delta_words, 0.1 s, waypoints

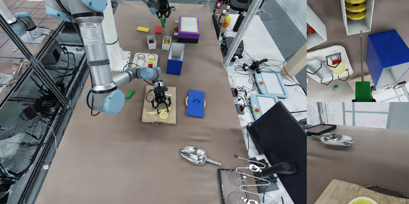R 75 956 568, 19 50 -85, -98 0 -22, 68. L 90 731 1354, -2 59 -81, 95 -24 -21, 26. Camera 994, 1 82 57, 100 -1 0

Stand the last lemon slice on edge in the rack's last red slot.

R right 2 down 1 near 3 tipaway 1 open 1 L right 0 tipaway 0 close 26
